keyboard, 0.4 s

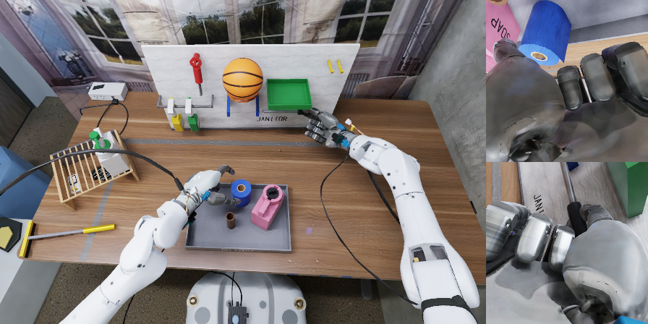R 199 674 614, -87 -18 47, 1 -94 -34, 12, tips -51 -150 231, -54 -176 236, -27 -138 139, -6 -140 136, 14 -147 129. L -40 755 364, 49 86 11, -22 0 98, 84, tips -71 108 237, -74 209 237, -27 136 142, -7 138 139, 12 145 130. Camera 853, -1 85 52, 100 1 0

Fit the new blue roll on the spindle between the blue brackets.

R> x12 L> d19 f35 w4 q2 z3
